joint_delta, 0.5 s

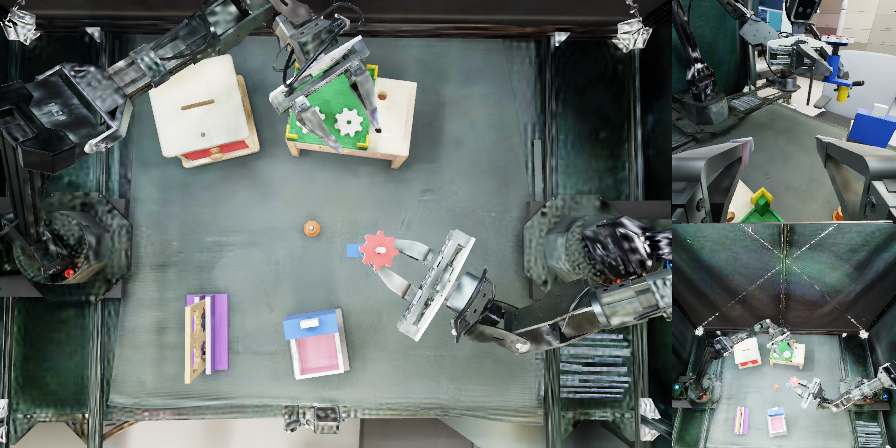R joints 25 -13 47 -110 62 130, -1 -59 278, 50 87 -2, -87 50 0, 17. L joints 42 37 -21 -80 94 102, 164 -38 239, -82 -56 -14, -57 82 6, 57. Camera -2 2 884, 6 -2 -100, 0 -100 2

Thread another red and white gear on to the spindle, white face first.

R500500500500500500483 L519486499610428509501
